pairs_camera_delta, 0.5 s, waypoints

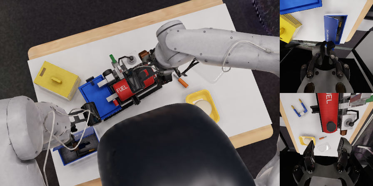R 50 -66 1101, -17 24 95, -44 -88 15, 80. L -226 132 1100, 0 19 98, 41 90 -18, 0. Camera 1270, 0 -20 -98

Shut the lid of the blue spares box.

R: position x=+50 y=+31 z=+26 rotation rx=+0.1 ry=+2.9 rz=+0.9 grip=+1 | L: position x=+17 y=+36 z=+4 rotation rx=-0.2 ry=+0.3 rz=+0.1
